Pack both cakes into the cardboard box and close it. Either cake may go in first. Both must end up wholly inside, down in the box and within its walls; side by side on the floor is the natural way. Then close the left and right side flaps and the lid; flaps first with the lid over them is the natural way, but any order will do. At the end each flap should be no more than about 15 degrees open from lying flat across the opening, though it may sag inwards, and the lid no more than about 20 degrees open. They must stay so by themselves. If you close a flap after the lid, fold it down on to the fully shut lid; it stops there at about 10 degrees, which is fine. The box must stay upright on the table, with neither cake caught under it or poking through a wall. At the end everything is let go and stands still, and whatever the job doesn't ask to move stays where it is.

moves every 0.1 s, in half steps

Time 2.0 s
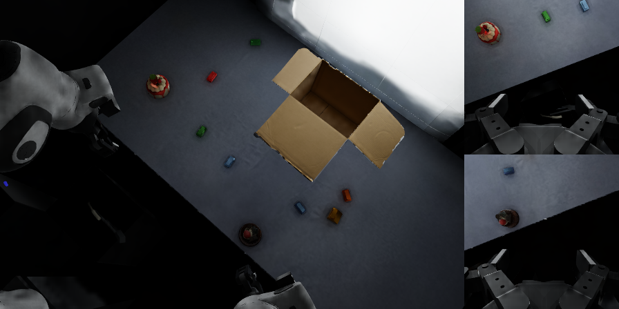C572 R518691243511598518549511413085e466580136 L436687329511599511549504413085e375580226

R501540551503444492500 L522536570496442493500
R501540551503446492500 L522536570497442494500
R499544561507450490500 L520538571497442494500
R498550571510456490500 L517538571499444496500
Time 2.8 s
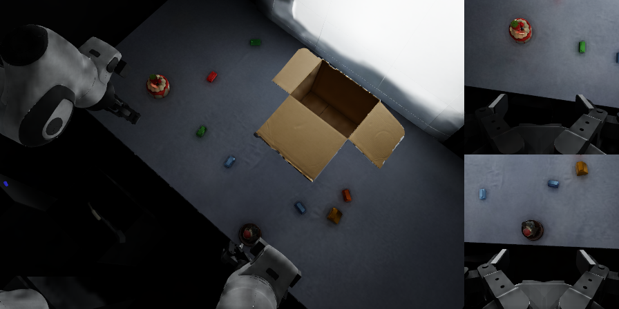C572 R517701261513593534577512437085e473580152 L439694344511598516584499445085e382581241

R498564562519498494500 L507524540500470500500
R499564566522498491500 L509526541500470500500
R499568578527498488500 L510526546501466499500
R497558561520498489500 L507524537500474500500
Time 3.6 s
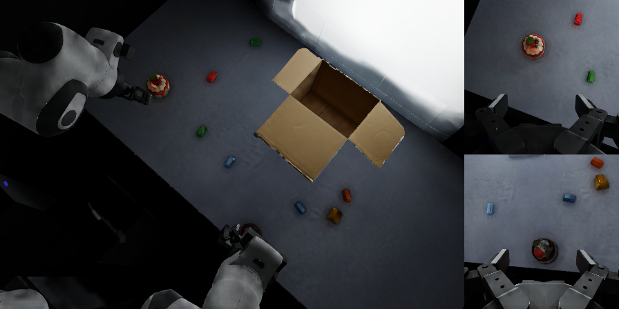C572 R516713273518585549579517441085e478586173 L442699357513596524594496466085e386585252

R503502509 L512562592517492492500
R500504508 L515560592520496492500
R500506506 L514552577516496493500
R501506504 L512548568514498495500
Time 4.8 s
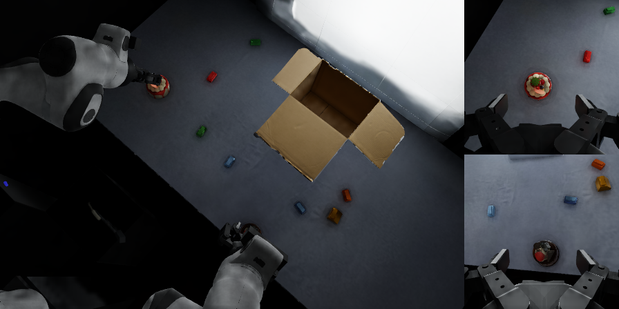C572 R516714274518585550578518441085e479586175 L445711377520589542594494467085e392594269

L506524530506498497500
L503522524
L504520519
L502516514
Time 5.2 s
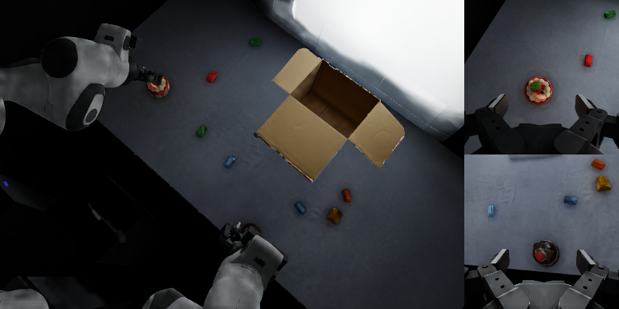C572 R516714274518585550578518441085e479586175 L446712379521588543594494467085e393595271

L502514511
L502512511
L501512510
L503512509
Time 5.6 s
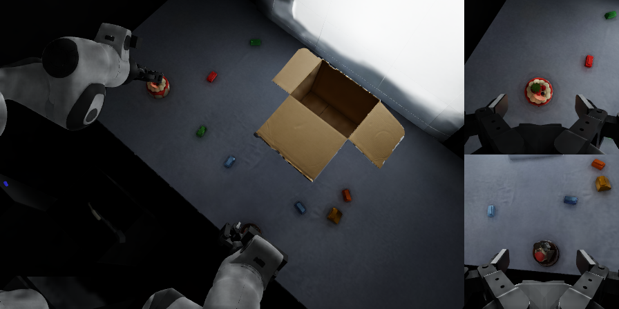C572 R516714274518585550579518441085e479586175 L446713380521588544594494467085e393596272

L503510506
L503506503
hold
hold
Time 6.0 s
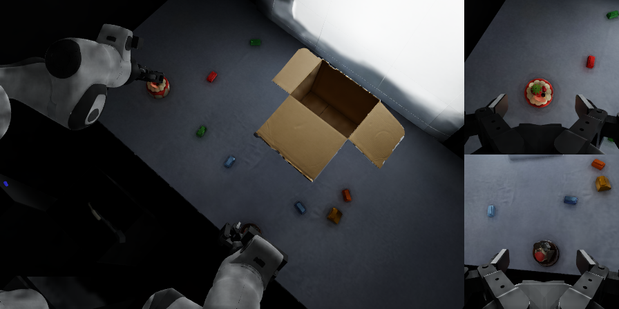C572 R516714274518585550579518441085e479586175 L446714381521588544594494468085e393597273

L500496497
L500496497
hold
L497498497
L497498497
L497498497
L497498497
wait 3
R498530507497500500476 L498518507499500499476
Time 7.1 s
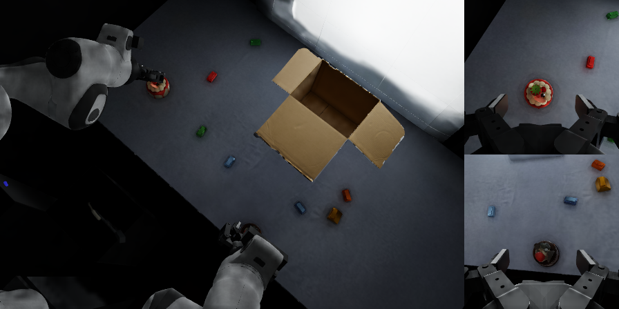C572 R516714274519585550579518441085e479586175 L446714381521587544594494468085e393597273

R497558514497500500476 L498538515497500497476
R498578521497500500480 L499552523497500494480
R505590528500500500490 L500570533497500491489
R510590534 L504574540497502491500
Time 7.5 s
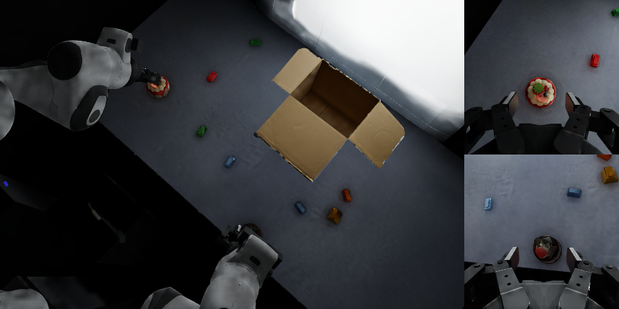C572 R514721274518585549579517441061e481589180 L445719382521588543595492469061e393599276

R516582537 L507572543497504491500
R514564536 L510556537499504493500
R514554536 L513544534500504494500
R513544534 L513534529
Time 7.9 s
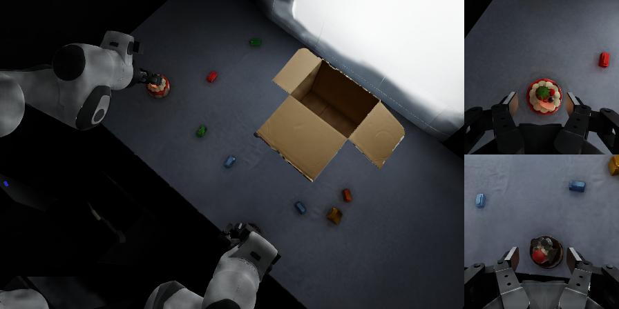C572 R515728277518586549579517441061e485594187 L445727385523588542594490469061e392604283

R513540532 L515530525
R512536527 L513526523
R511530523 L512526522
R511524520 L512526522
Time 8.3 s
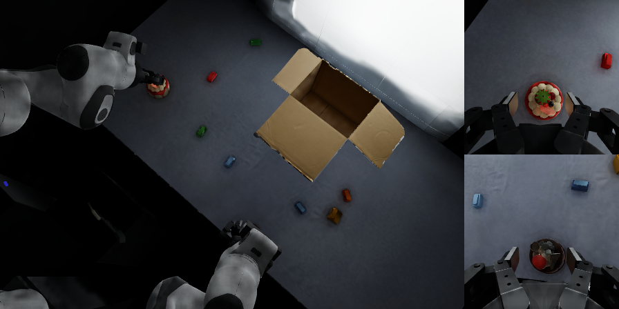C572 R515732279517586549579518441061e486596191 L446730387523588542594490468061e393607285

R511520517 L513528520
R509516516 L513528520
R509516513 L511524517
R509516513 L511518515
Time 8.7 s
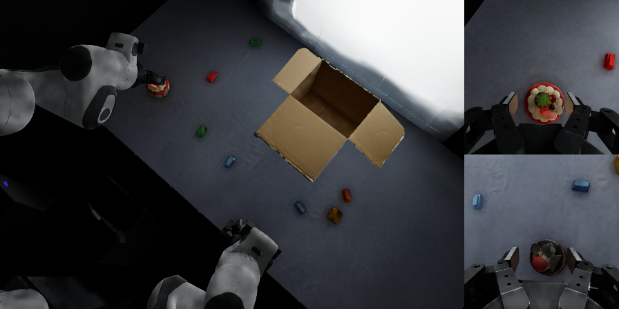C572 R515732279517585549579518441061e486597191 L446732388524588542594490468061e393609286

R508516512 L509514513
R505514509500500497460 L509510513500502497460
R503508506499500499460 L508510512500502497460
R500502503500500500460 L508510512500502497460
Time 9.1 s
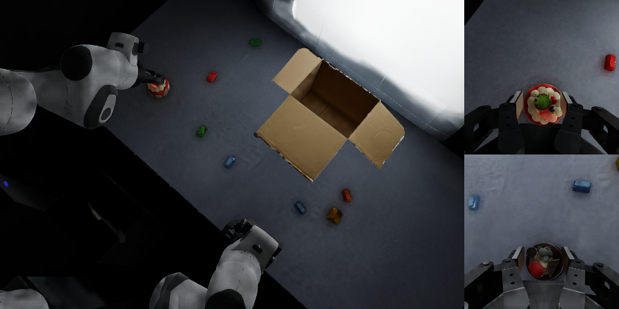C572 R516734281518585549579517441044e487599194 L446732389524588542594489469043e394610287

R500496500500500500460 L508510509501502499460
R500496497500500500460 L504508507501502499461
R500496497500500500461 L501506504500502500470
R500496497500500500461 L496506501500500500479
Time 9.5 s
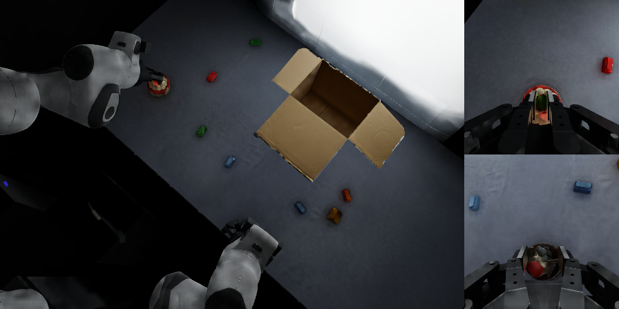C572 R516734281518585549579517441038e487599194 L448733390525587543594489468013e394611288

R502496496 L494508500499500501487
R502496496 L496506498499500501487
R500496497 L496506498499500501487
R500496497 L496506498
R500496497 L496506498
R500496497 L496506498
R500496497 L496506498
R500496497 L496504498
R500496497 L496504498
R499496496 L497504497
R499498496 L497504497
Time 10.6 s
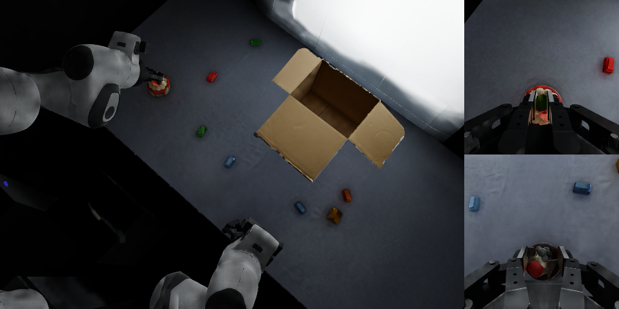C572 R517734281518585550579517441038e487599194 L448733390525587543594489468013e394611288

R499498496 L497504497
R497500494 L497504497
R496500496 L497504497
R497500497 L497504497
L497504497
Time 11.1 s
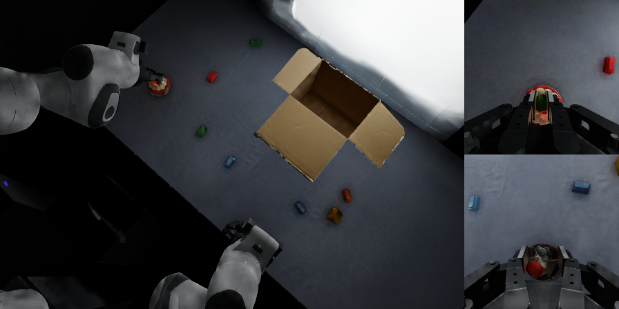C572 R517734281518585549579517441038e487599194 L447733390525587543594489468013e394611288

L497504497
L497504497
L497504497
L497504497
R501482501 L503484494
R501460501 L509466492
R507418504497496497490 L540438479501506501490
R511382503496494496490 L572410466503510503490
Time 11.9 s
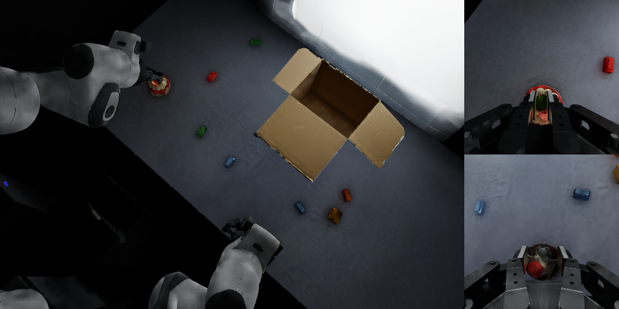C572 R517730282519584550579517442037e486597192 L448733390525587542594489467013e394611288

R517352503493492493490 L601384452504514502490
R511384498495494494490 L584394458504512502490
R504380496496494496490 L584386455504510502490
R506382497496492496490 L579384453504508502490
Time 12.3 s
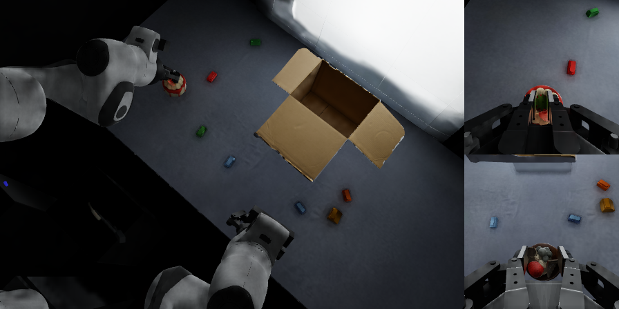C572 R520709283520584550583513445037e478587177 L462722385528587541590491458013e398606281

R517372501495492494490 L588378448506508503490
R538368514493490493490 L600370443506510503490
R559366525495492491490 L608366440506510500490
R574394538496494493490 L598378444506508500490
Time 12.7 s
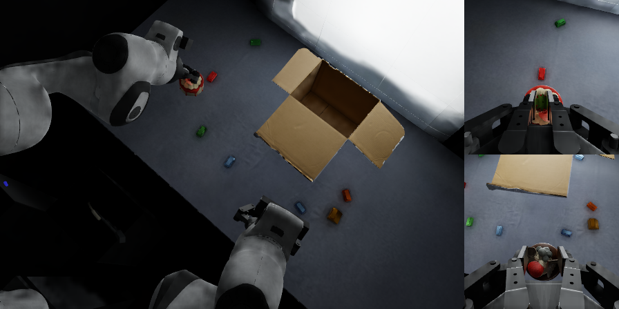C572 R524693284521584550586509449037e476583166 L476710379530586541587493452013e402601274

R583424545495494494490 L585392451506506500490
R586452548495494494490 L572406457504504502490
R565478540494496497490 L545428469
R572494548 L546432470504500502490
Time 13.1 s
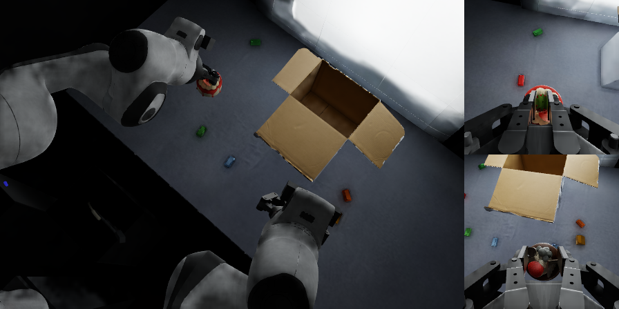C572 R535681288522584550588506452037e477583164 L488700373532586540584494446013e404598269

R579504555494498497490 L552430468504500502490
R593506561 L566426463507502502490
R576508555 L555432465
R577508559497498497490 L559430464506502500490
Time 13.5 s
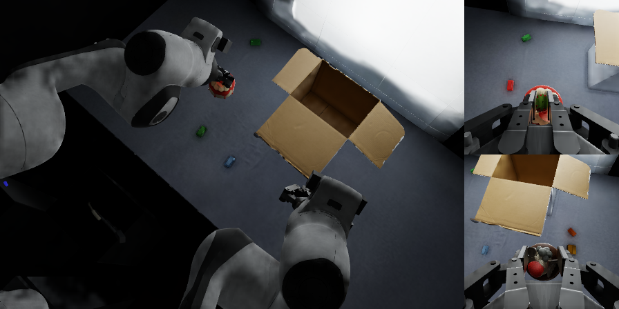C572 R547680292523584550588504453037e479585171 L498695369533586540582496443013e407598267

R579508564 L561432462506502500490
R587508567497496497490 L568430461506502500490
R572508559 L553436469
R576508561 L561440468506500500490
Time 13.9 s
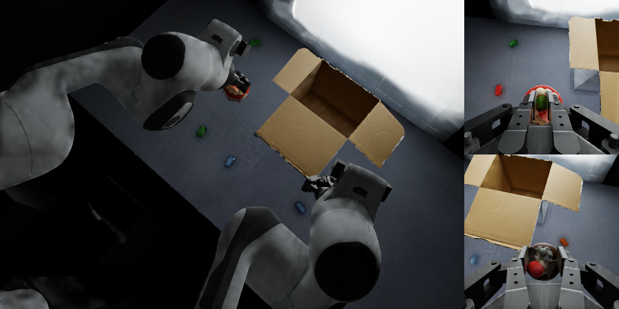C572 R557679297523584549589502454036e482588178 L507690364534585540579497439013e409598265

R579508564496496498490 L565442467506502500490
R581506566 L572442466506502500490
R570506560 L562448472
R565508557 L559454478506500500490
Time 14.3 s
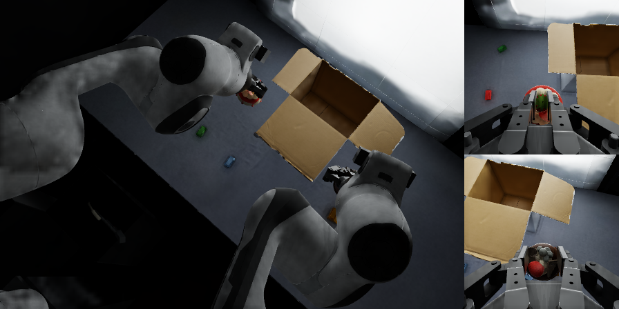C572 R567679301524584549589501455036e487592184 L516686359535585539577498436013e412599263

R556510554499496499490 L550458483
R551510551 L546460487506498500490
R545508548 L543460487506498500490
R538508544 L537460487504496499490
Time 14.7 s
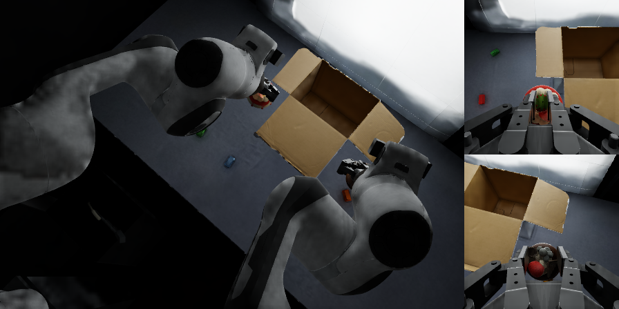C572 R573679305524584549590500456036e490595188 L522685357535585539575499434013e414600263

R531508539 L531460490506496497490
R527508538 L527460491506496497490
R524508535 L524462491506496497490
R523508533 L523462492504494499490
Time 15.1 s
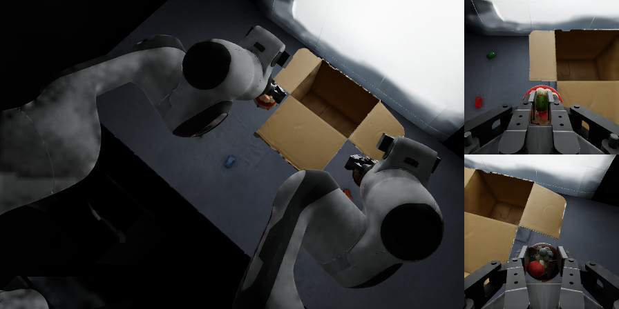C572 R577679307524584549590500456036e492597190 L525684356536585539574499433013e415601263

R523508533 L523462489504494499490
R517508530 L520462492504494499490
R512510527 L516464493504494499490
R508510526 L510466496504494499490
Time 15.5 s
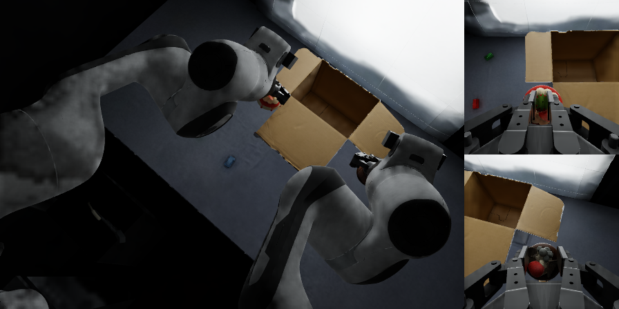C572 R579679308524584549590500456036e493599191 L527684355536585538574499433013e416601263

R503510524 L506466497504494499490
R502508523 L506466497504494499490
R504508521 L506466497506494497490
R505508520 L506468495503494497490
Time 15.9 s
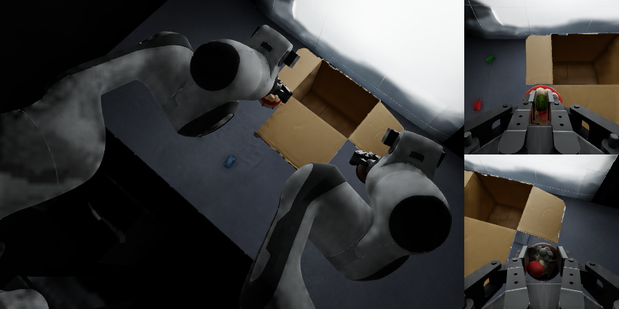C572 R579679309523584549590500456036e493600192 L528682356535584540574500433013e416601262

R505506514 L502476493501494499490
R503504509 L496484493
L493492496
L492498497
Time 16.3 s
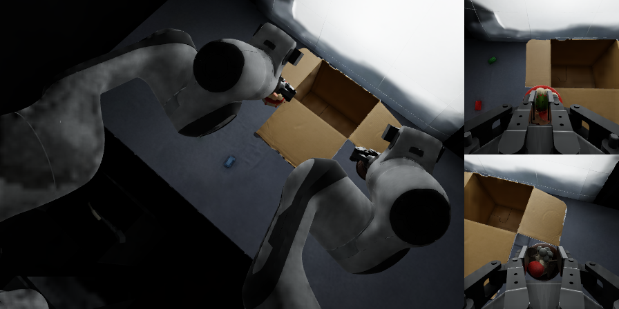C572 R580680311523584549590500457036e494601193 L528679355535584541576500435013e416601261

R499496496 L493502498
R499496496 L494506497
R499498496 L496506496
R497498494 L496504496
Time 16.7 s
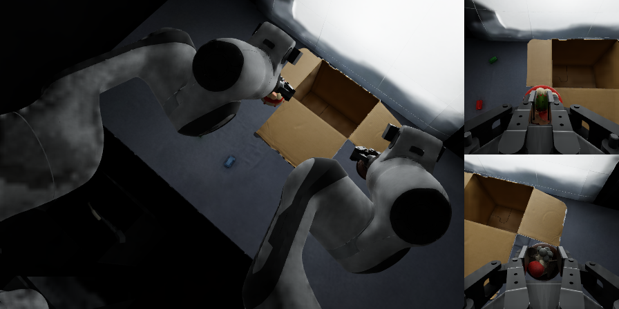C572 R580680312523584549590500457036e494601194 L528679356535584541576501435013e416601261

R497498494 L497504494
R497498494 L499500496
R497498494
R497498494
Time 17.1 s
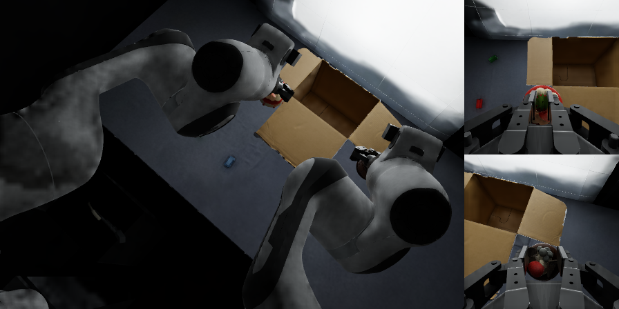C572 R580680312523584549590500457036e494601194 L527680355534584541576501435013e416601261

R497498494
R497498494
R497498494
R497500494
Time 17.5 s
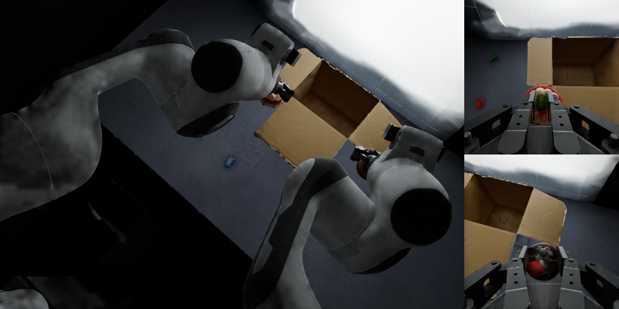C572 R580680311523584549590500456036e494601193 L527679355534584541576501435013e416600261

R499500496
R499502496
R497502497
hold
hold
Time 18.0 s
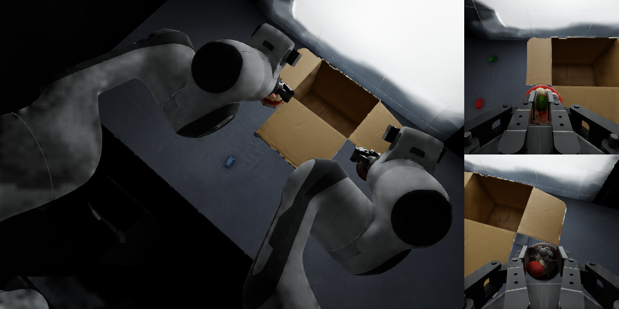C572 R580680311523584548590500456036e494601193 L527679355535584541576501435013e416600261

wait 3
L528504509501498499490
L557506518504494499490
L585508527507490499490
L585510530507490499490
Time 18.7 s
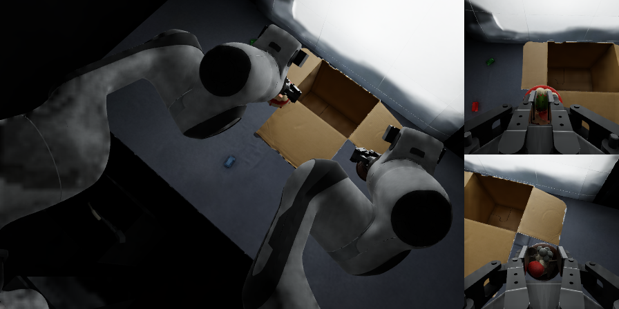C572 R579680311523584548590500456036e494601193 L531679355535583542577500436013e418602261

L595514537508490500490
L599514544510488502490
L606512552511486503490
L590510547510488502490
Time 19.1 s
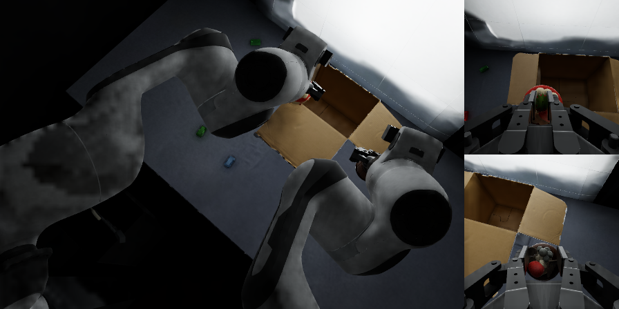C572 R579680311523584549590500457036e494601193 L542680357534582546579501439013e426610263

L593522544511488503490
L593536544511488503490
L593544544511488503490
L575564537511492503490
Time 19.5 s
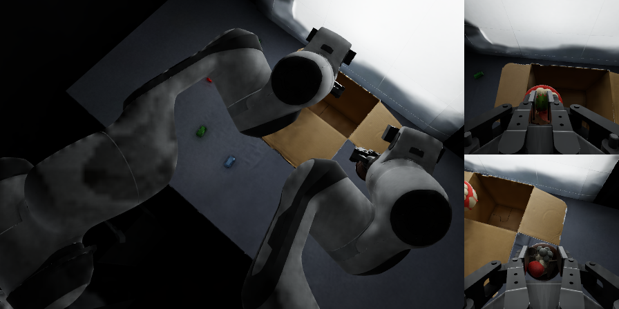C572 R579680311523584549590500457036e494601193 L553684361531581549582503443013e435624266

L556582527510494505490
L536586521508496503490
L522588518507496504490
L516586515507496504490
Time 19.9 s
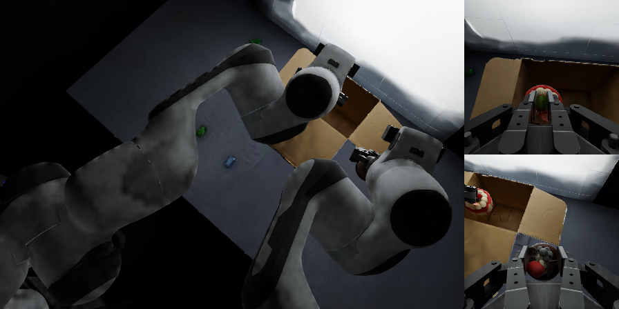C572 R579680311523584549590500457036e494601193 L558697363529581551582506444013e440638268

L515576513507496504490
L518570511508498503490
L517562509508498503490
L518552508507498502490
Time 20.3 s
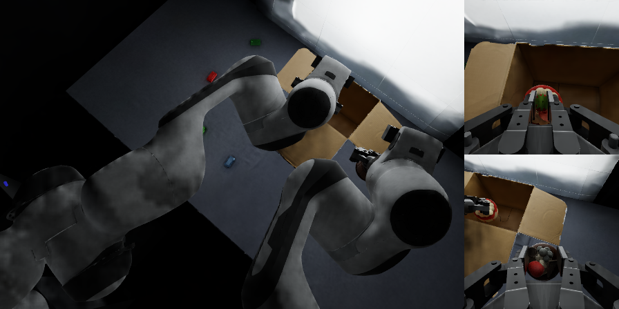C572 R579680311523584549590500457036e494601193 L558710363526582551583508445013e442646269

L517542509508500500490
L515532508508500500490
L515520508507500499490
L514516506507498499490
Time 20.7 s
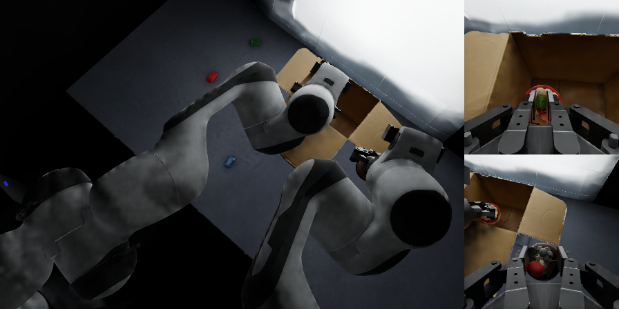C572 R579680311523584549590500456036e494601193 L558715364526582551583509444013e443650270

L514514506507498499490
L511516506507498499490
L511520506507498499490
L513520505506500500490
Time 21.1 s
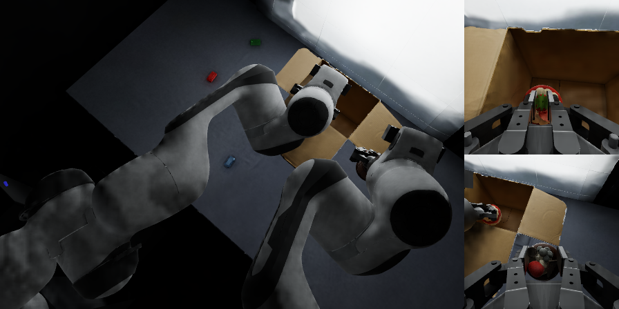C572 R579680311523584549590500456036e494601193 L558717364525582552583509445013e443652270

L513516505
L513510505
L510506505
L508502506504500499521
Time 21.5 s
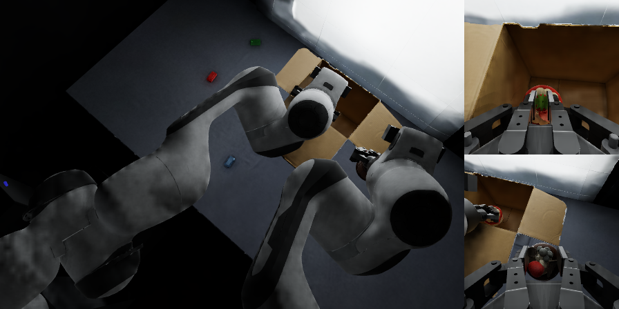C572 R579680311523584549590500456035e494601193 L559719364525581552583510445013e443655270

L508500506504498499521
L510498505504498499521
L508494503504498499512
L508492500
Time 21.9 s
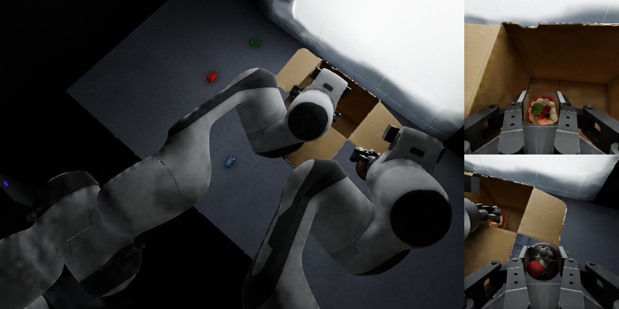C572 R579680311523584549590500456035e494601193 L559720364526581554583510445034e443657270

L504490499
L503492497
L500492500
L499494501
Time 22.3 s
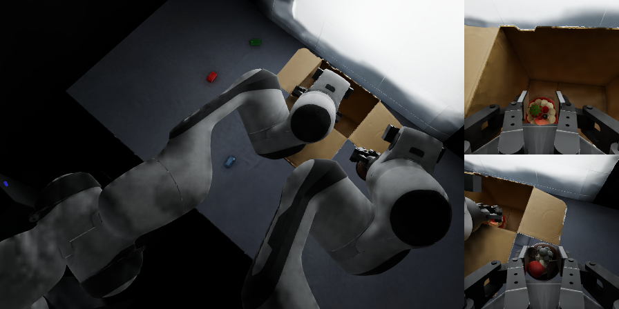C572 R579680311523584549590500457035e494601193 L560719364526580554583510445034e443659270

L497498503
hold
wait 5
L499470499500510494500
L499440496500518489500
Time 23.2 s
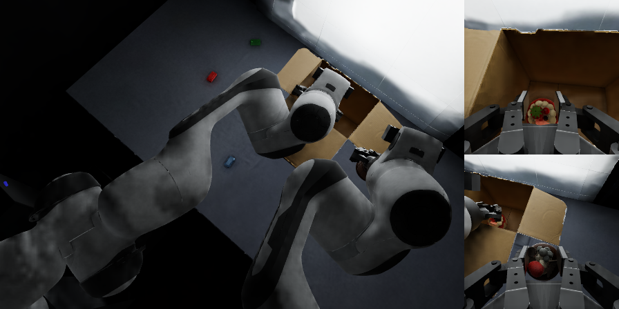C572 R579680311523584549590500457035e494601193 L561718365527579555583510445034e443657270

L497414494499526484500
L491420487498526489500
L477414481498532489466
L470414474496538487466
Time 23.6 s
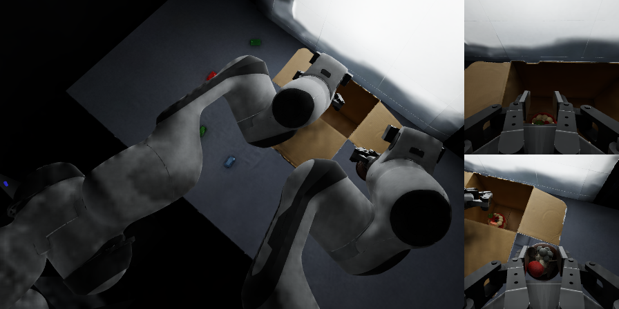C572 R579680311523584549590500457035e494601193 L561707367538575554578505438030e441647271

L466428469496536487469
R495502530503506497490 L451444471498538489479
R490504559504512496490 L442460470499538490488
R484506586506518495490 L436472470500540492500
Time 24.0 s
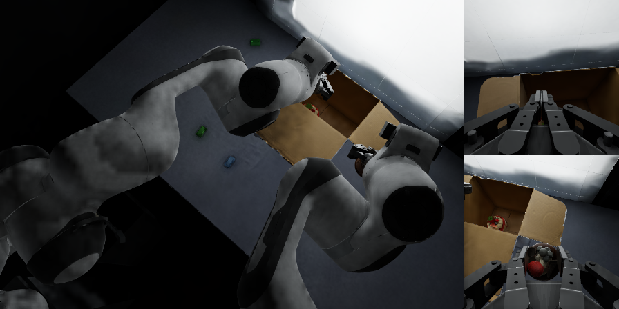C572 R579680312525584549589500455035e493601194 L558698369551572548568500427001e434634275

R487506583504514496490 L445482467499532493500
R493504592506516495490 L440484468502534493500
R500504596507518496490 L437486468502536490500
R504500603509522495490 L429484471505538487499
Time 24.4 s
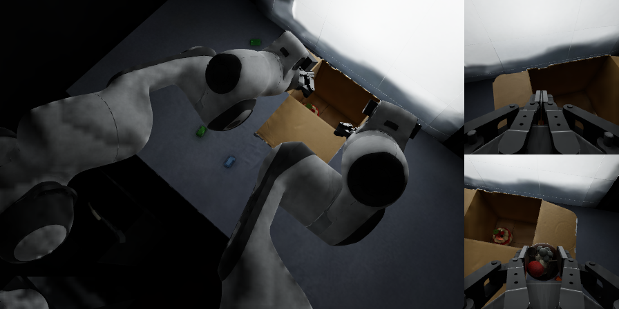C572 R574681323530582548585499448035e491606200 L550697369560569540557498418001e425628281

R506500588506518495490 L439486472505532490499
R502504593506518495490 L434484474505532490499
R502504596504520496490 L437484468507534490499
R499504605504522496490 L435480468507538488499
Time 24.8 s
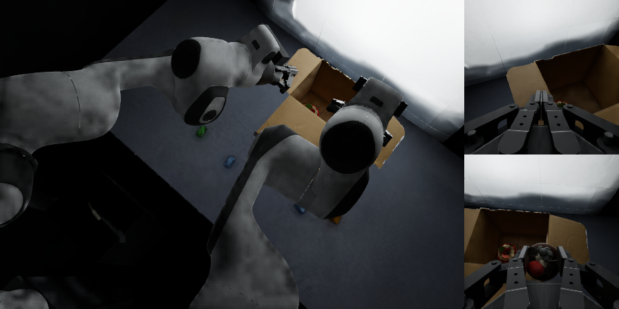C572 R573681336537579548579500439035e489616209 L539696371569566531544496410001e409625291

R503504588503518497490 L449484471509532489499
R500520588503518497490 L446488477509534486499
R501536586503518497490 L446492477510538485499
R503544582502518496490 L447494476510540485499
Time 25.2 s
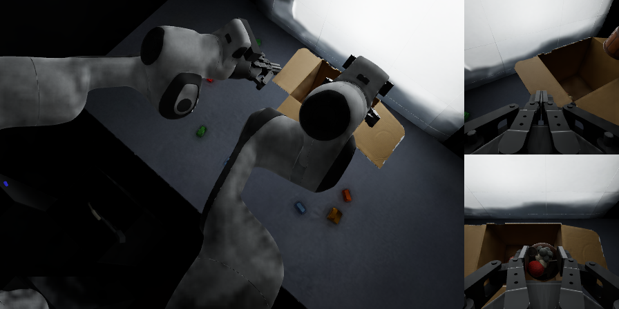C572 R571682346542578547575500434035e489625215 L530695372574562524533496406001e396626297

R505566564500512497490 L447502478511544482499
R506584544499508499490 L450508478511546482499
R510584526 L463508475509544481499
R515582513 L477530472508532482499
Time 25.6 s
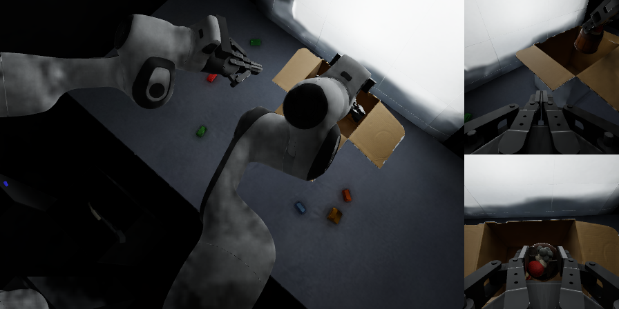C572 R569693354544578545572499431035e490639220 L519698374580559512516498401001e379635304

R518576508497504503490 L490548471508522485499
R518572508 L498568466506516489499
R515554508 L508550462505514490499
R514550506 L511548465506510492499
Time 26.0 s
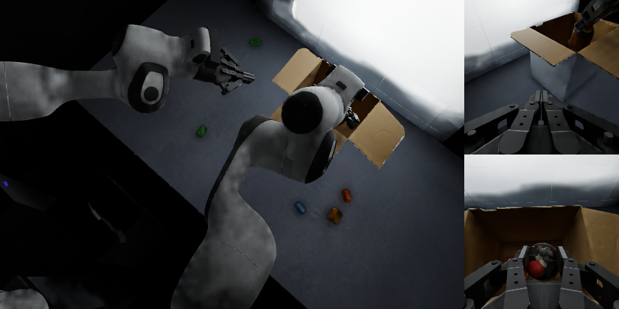C572 R570706354545579542571498430035e492647222 L515709373583556506510496401001e374646307

R511544506 L512544472509508492499
R510538507 L514542476510506493499
R510536507503500503490 L513538479509506495499
R510530507 L516532479509506495499
